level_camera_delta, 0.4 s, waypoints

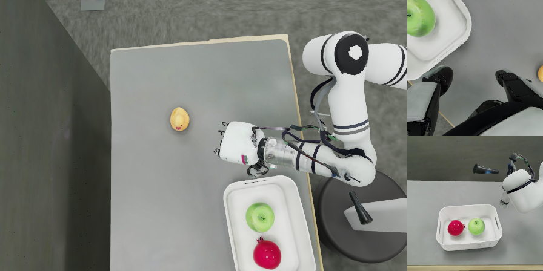R 85 801 153, -3 100 -4, -88 -1 47, 59, tips 24 28 157, 22 111 166, 3 66 88, -17 69 81, -37 69 77. Camera 961, 0 96 27, 100 0 0

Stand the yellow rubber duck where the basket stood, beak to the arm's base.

R387503623497550502506t500501500i500499500
